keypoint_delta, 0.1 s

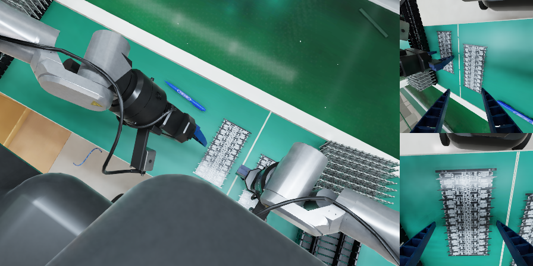R 158 861 54, 1 100 0, -87 0 49, 100. L -13 749 155, 53 80 -26, -72 59 36, 51. Camera 880, 0 98 22, 100 0 0

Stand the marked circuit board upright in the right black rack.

R499502501505500497496500501 L493499502507495498500498503
